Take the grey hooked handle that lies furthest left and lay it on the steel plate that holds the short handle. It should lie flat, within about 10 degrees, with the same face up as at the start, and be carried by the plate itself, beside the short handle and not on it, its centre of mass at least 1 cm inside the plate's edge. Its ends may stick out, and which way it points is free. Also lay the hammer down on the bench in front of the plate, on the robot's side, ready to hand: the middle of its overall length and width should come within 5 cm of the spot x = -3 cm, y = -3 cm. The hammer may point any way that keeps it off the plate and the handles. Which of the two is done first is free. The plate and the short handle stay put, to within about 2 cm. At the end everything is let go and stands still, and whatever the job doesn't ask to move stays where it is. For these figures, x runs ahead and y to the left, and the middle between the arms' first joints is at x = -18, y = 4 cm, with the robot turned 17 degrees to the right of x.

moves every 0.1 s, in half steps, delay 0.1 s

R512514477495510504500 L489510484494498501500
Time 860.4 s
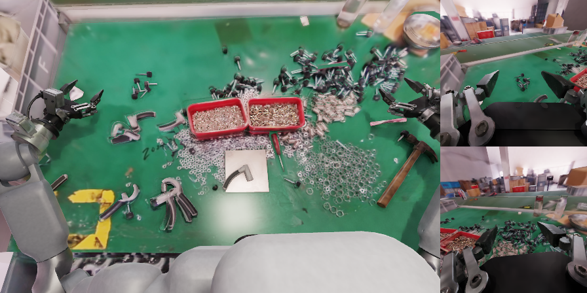C570 R629664359462524589592497539089e624686215 L402668360534527590593503463088e406682214

R524528454489522507500 L478520467489496502500
R529536440487528509492 L474524460486496503493
R526534441489526507492e487490409 L475522458485496505493e475466453
R527536439489528507490e521450381 L475524458485496505490e472460451
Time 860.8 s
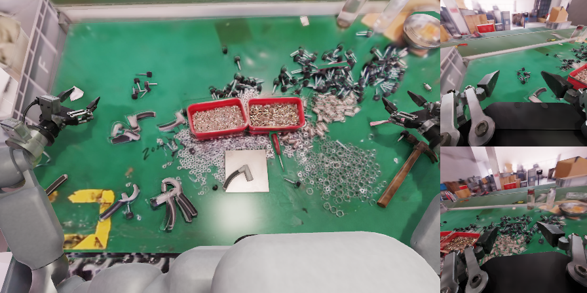C570 R633669351475529592597505525085e620688207 L398671354532534588594501466085e405680210

R527546434482526505494 L475526458485496505494
R523548434482524505493 L475528458486496503493
R525542438484526506500 L475524458487496506495
R523542437484528506494e506442416 L472524458485496505493e478456456
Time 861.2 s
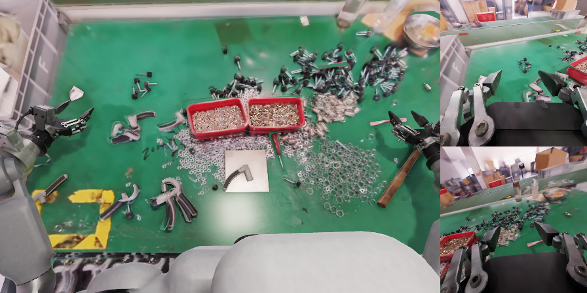C570 R640677338493537593599513502074e622678185 L392677345528545585595501469075e401673201

R523542437484528506500e502444426 L475522458486496503495e475448453
R522540436484526506493 L471528456485494505493
R523538437484526506495 L476530456485496505494
R524536440486528508493e489464453 L476524459485496505492e484458466
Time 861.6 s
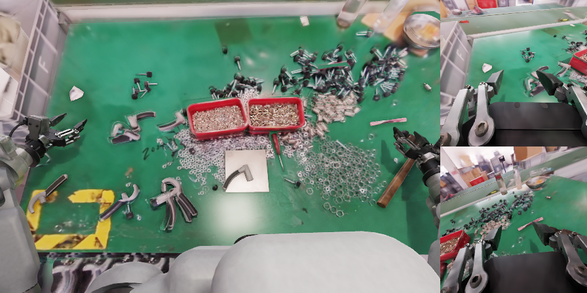C570 R645684327508546588597518483069e621670174 L388681337525552582596500471069e398667194

R524536440486526508495e492466457 L474522460485496505495e482450465
R524538440486526508493 L473526457485496505493
R527536439486528508495 L473526457486496503495
R523532441487528509494e488480474 L473526457486496503493e488454471
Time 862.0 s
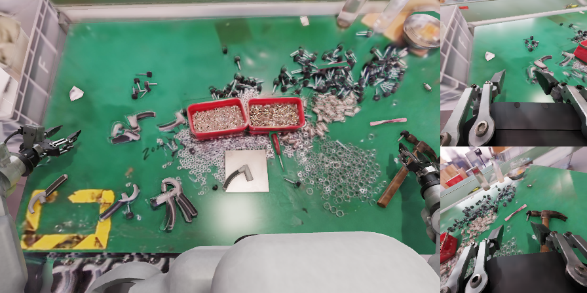C570 R651692315522555580590520461061e618666167 L383686329521561577597500474061e395659188

R524532444487524509500e497472475 L474524460486494503495e485446471
R514522464491514504500 L481518474488496504500
R514516471493512503495 L488514478492498502495
R512518470494514506495e514464485 L488512478492498502495
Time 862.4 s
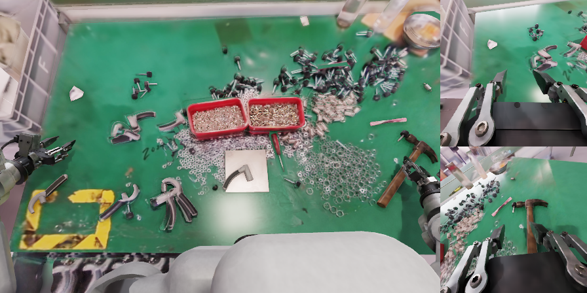C570 R656698305531563571582521446056e617662162 L378689322517567572597499477055e394651184

R515518469494514506500e523450482 L484516476492498502500e490454482
R510516473492510502500 L487512483493498503500e488452485
R508512479494508501500 L487512483493498503500
R504508486497506501500e523456491 L492508486
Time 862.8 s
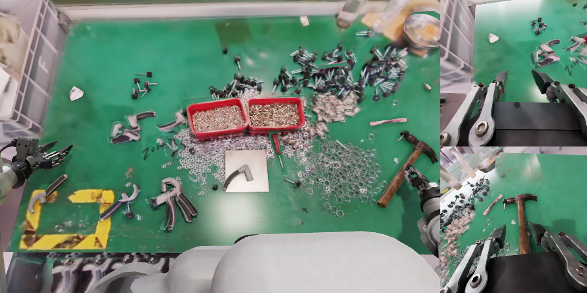C570 R658701300535566566576521439052e619657160 L376692319516570569598499479051e392645181

R504508486496506502500e532442490 L495506490e491464492
R503512483493504500500 L494506491497500501500e488456493
R507508485496504500500 L491510487493500503500
R503506488499504502500e521456497 L492506490
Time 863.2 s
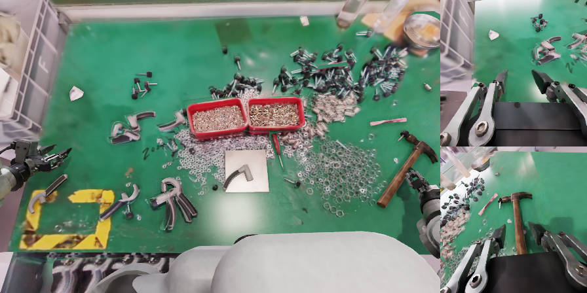C570 R659702297537568563573521435052e623650159 L375693317515572568598500479051e391640180

R503506488499506502500e527448495 L494506491497498501500
R501506491 L496504495e492470497
L498504496e492470497
L499504497
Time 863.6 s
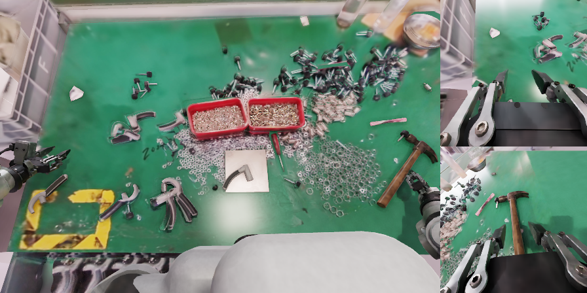C570 R660703296538569562571521433052e625645159 L374693316515572568598499480051e391637179

hold
hold
hold
L487508475500504500500
L473516450500508500500
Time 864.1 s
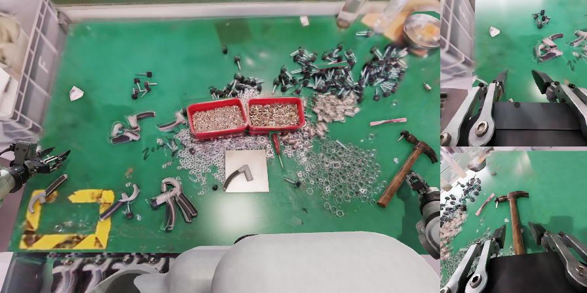C570 R660703296538569562571521433052e625644159 L374694315515573567598500478051e391635178

L457524433500506500500
L458522436500508500500e513472473
L459522434500508500500e511472476
L459524434498506499500
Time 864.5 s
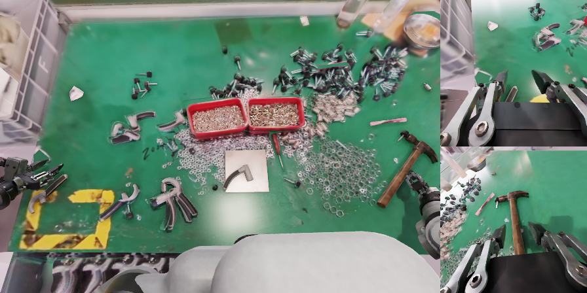C570 R660703296538569562571521433052e625644159 L368697302521572567595500470051e393632173

L458524431498506499500
L459522434500508500500
L459522434500506500500
L461524438500506500500
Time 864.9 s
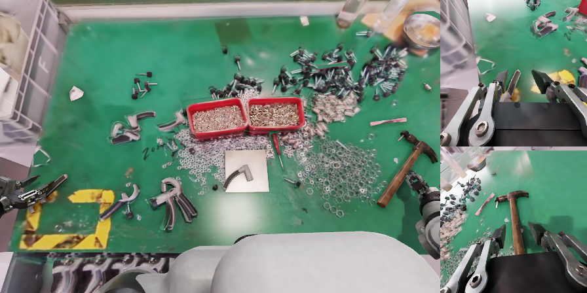C570 R660703296538569562571521433052e625644159 L362701291525571566594500465051e395630170

L467522444500506500500
L472518454
L477514462498502499500
L483512468
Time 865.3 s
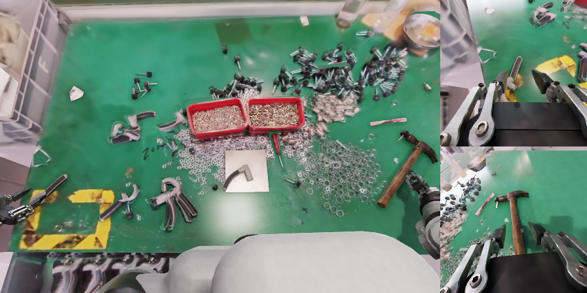C570 R660703296538569562571521433052e625644159 L356704282528571565592500461051e396630169

L484512473498502499500
L491508485
L491506487
L494506487500502500500
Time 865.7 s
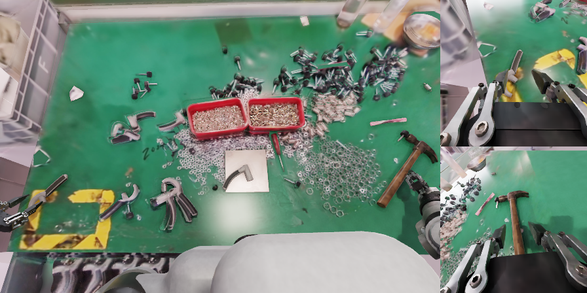C570 R660703296538569562571521433052e625644159 L354705278529571564591500459051e396630169

L494506484
L491508485
L491506485500502500500
L492506486
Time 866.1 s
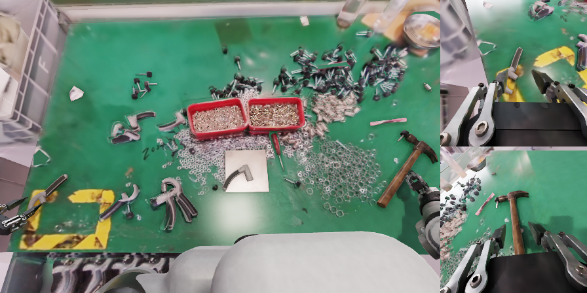C570 R660703296538569562571521433052e625644159 L353706276530571564591500458051e396630169

L495504492
Le497492501
Le497492501
L499504497
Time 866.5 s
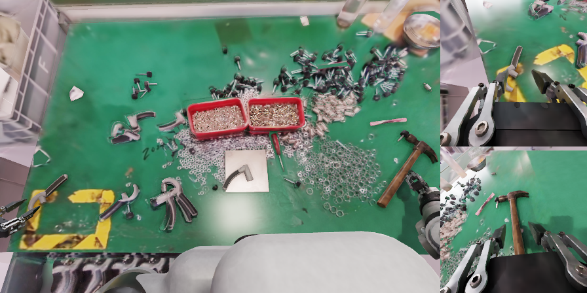C570 R660703296538569562571521433052e625644159 L352706275530571564591500458051e395630170

hold
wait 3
R510514521499498502500 L502510520500514500500
R521526542499496502500 L505522541500528500500
R529534551 L503526554500532500500
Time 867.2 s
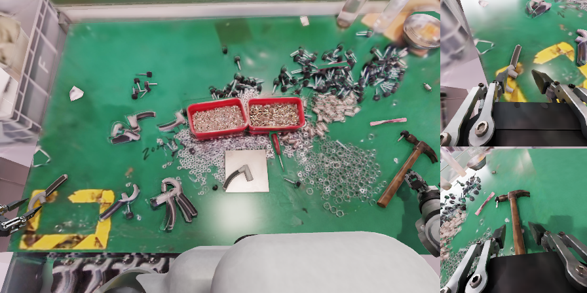C570 R661706299537570562572521434052e629645162 L353708279537571561586500448051e391629176

R528536553500496500500e549496553 L501530548500530500500
R523544546e542494546 L504540535498518499500
R521552534 L506550525497508501500e476484553
R513546520 L507546511e487484532
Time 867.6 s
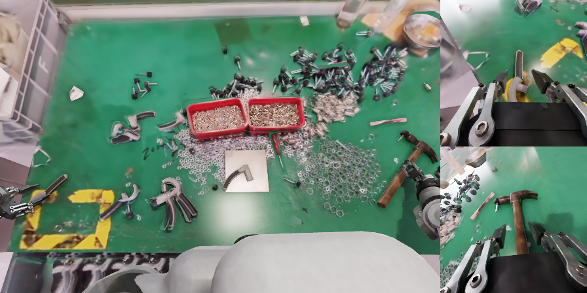C570 R665713308536569563573521435052e636645170 L354714287545570555577500436051e384628190

R509534513 L508536503
R506520509 L504522498
R506514506 L503512502
R504504505501500498460 L501504506501500498460
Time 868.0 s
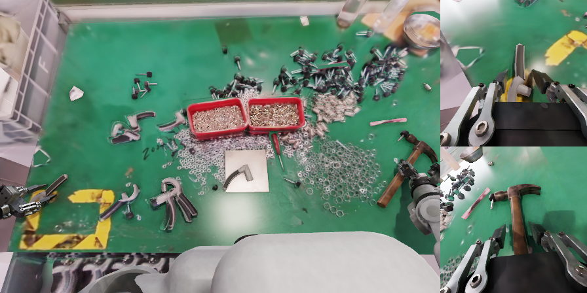C570 R667719310535570562573521435052e638646174 L355721288545571554577500436051e382627194

R503502502500500500460 L501500503501500498460
R503500502500500500460 L500500500500500500460
R502498504502498501475 L500500500500500500478
R502498504502500501475 L500500500500500500480
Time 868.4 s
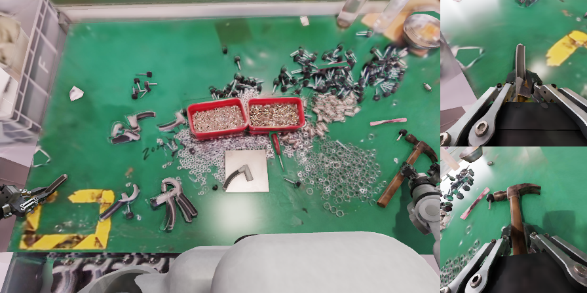C570 R667719310536570562573521435026e638646174 L355721288546571554577500436021e382627195

R502498504500500500475 L500498500500500500480
L500500500500500500480
R503486502 L500488500
R502474501 L501476498
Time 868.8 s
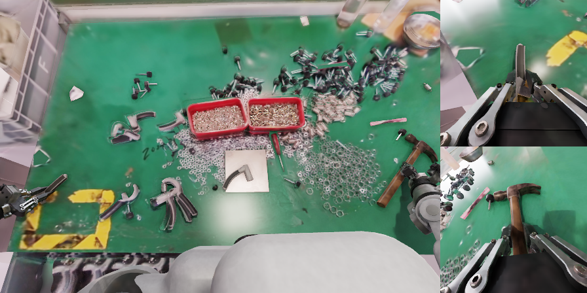C570 R667719310535570562573521435026e638646174 L355720288546571554577499436021e382627193

R493454500 L513450501
R485438502 L526434504
R480432502 L534422510
R481432500 L536422511
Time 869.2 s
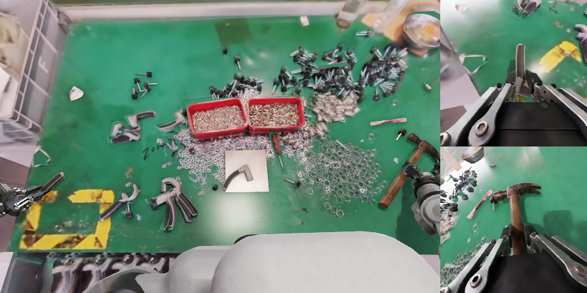C570 R665713308535571561573520435026e637645172 L358711288545571554577499436021e384626189

R489454502 L522452507e508486479
R496474507 L510482504e502486494
R502488504
R502490504
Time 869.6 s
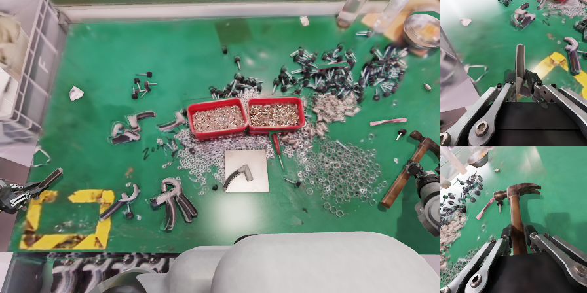C570 R662707308535571562573520435026e636645171 L361703289546571554577499436021e386625184

R502490504
R502490504
R502492504
R501494503
